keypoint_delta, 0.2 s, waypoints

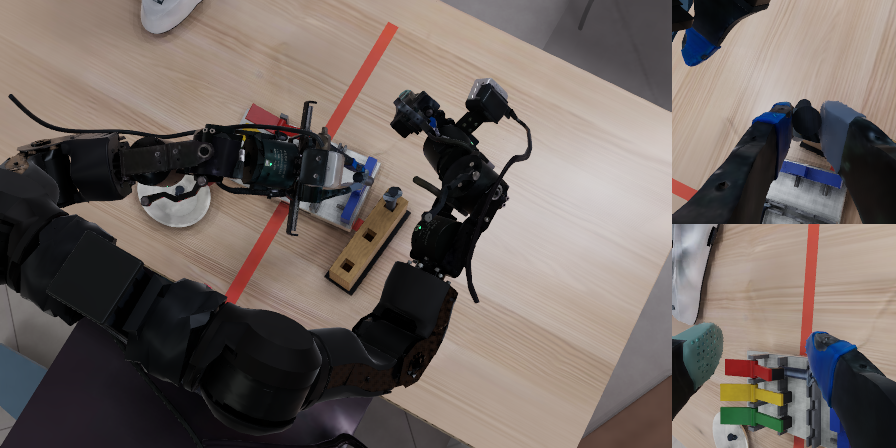R 109 1169 481, -27 61 74, 67 67 -31, 46. L 28 1142 375, 86 50 3, -13 28 -95, 13. Camera 1370, 0 96 26, 100 0 0

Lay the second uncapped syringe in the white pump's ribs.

R500499500496498500502504497 L464527505522452545514451518
